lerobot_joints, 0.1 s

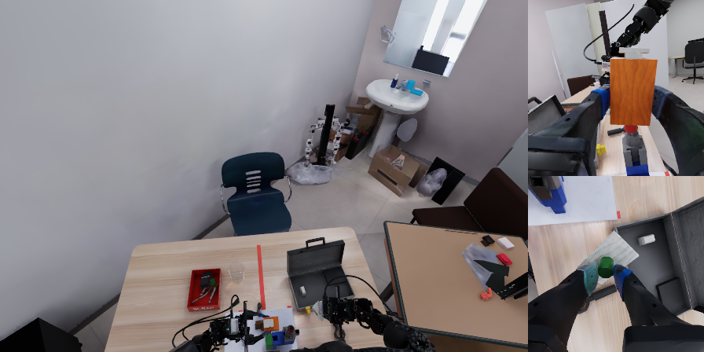R joints -1 87 -37 101 18 32 8, 223 -218 166, 28 51 -82, 96 -15 24, 15. L joints -18 -43 64 83 -1 -31 -71, 165 0 266, -6 -93 37, -98 0 -17, 38. Camera -103 26 1256, 70 -5 -71, -8 -100 -1
{"right_j1.pos": -1.0, "right_j2.pos": 87.0, "right_j3.pos": -36.8, "right_j4.pos": 100.7, "right_j5.pos": 17.9, "right_j6.pos": 32.4, "right_j7.pos": 7.6, "right_grip.pos": 16, "left_j1.pos": -17.8, "left_j2.pos": -43.0, "left_j3.pos": 63.9, "left_j4.pos": 82.5, "left_j5.pos": -1.1, "left_j6.pos": -30.5, "left_j7.pos": -71.4, "left_grip.pos": 40}

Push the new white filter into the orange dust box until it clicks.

{"right_j1.pos": -2.3, "right_j2.pos": 90.6, "right_j3.pos": -37.1, "right_j4.pos": 95.4, "right_j5.pos": 8.8, "right_j6.pos": 26.7, "right_j7.pos": 31.0, "right_grip.pos": 0, "left_j1.pos": -17.8, "left_j2.pos": -43.0, "left_j3.pos": 63.9, "left_j4.pos": 82.5, "left_j5.pos": -1.1, "left_j6.pos": -30.5, "left_j7.pos": -71.4, "left_grip.pos": 21}
